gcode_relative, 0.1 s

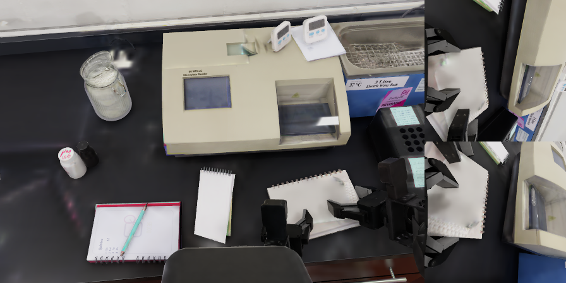R 385 -277 26, 58 50 -64, 49 -84 -21, 86. L 341 -146 25, 81 -28 -51, -14 -95 29, 67. Camera 5 7 859, 54 3 -84, 2 -100 -3

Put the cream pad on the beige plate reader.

T1 G91 G1 X-0.4 Y0.0 Z6.2 A0.0 B0.2 C-0.2 S82.4
T2 G91 G1 X-0.1 Y-0.3 Z5.9 A0.0 B0.0 C0.0 S64.0
